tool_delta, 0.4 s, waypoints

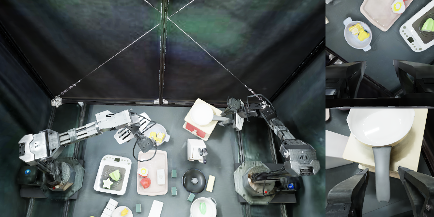R 323 1119 488, -71 69 13, 27 9 96, 46. L -95 977 358, 4 99 9, -77 9 -63, 46. Camera 1260, 2 90 44, 100 -2 0

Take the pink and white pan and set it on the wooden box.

R506499483500500500507 L500500500500500500501
